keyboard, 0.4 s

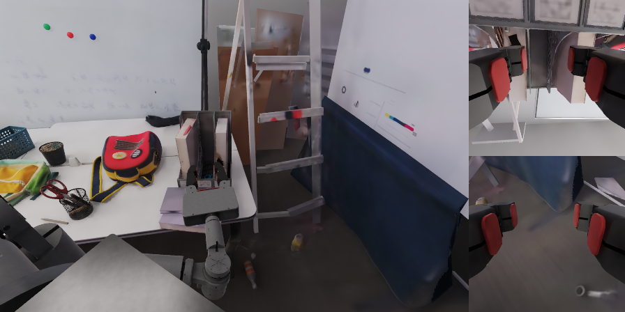R 682 946 279, 40 65 65, 85 0 -52, 106. L -120 584 737, -18 10 98, -98 -2 -18, 86. Base. Head 31 35. Camera 731, 0 57 82, 100 0 0

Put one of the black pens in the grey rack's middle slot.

L> d5 r20 s28 z20
